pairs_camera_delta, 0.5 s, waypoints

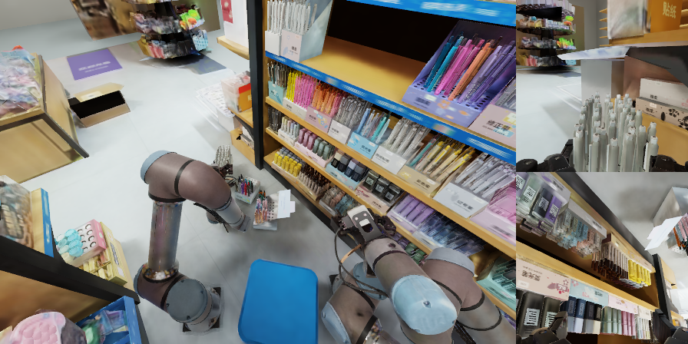R 286 120 605, 6 -33 94, -100 3 7, 88. L -201 -53 1093, 0 -59 81, 100 -2 -1, 67. Camera 966, -3 -65 -76

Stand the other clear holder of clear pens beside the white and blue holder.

R: grip=+1 | L: position x=+60 y=-131 z=-199 rotation rx=+3.1 ry=+15.1 rz=+16.3 grip=-40
